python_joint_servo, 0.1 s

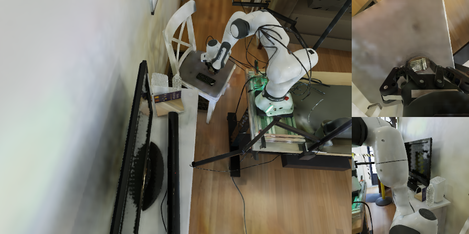R joints -58 75 -1 -94 -34 167 -71, 281 -472 -119, -14 -7 -99, -73 68 5, 72. Camera 500 713 1309, 3 -45 -89, -100 -7 0
arm.servo_j([-1.013, 1.308, -0.023, -1.632, -0.593, 2.916, -1.240])
arm.gripper.move(0.072)

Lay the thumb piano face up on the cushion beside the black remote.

arm.servo_j([-1.027, 1.347, -0.009, -1.586, -0.590, 2.906, -1.259])
arm.gripper.move(0.032)
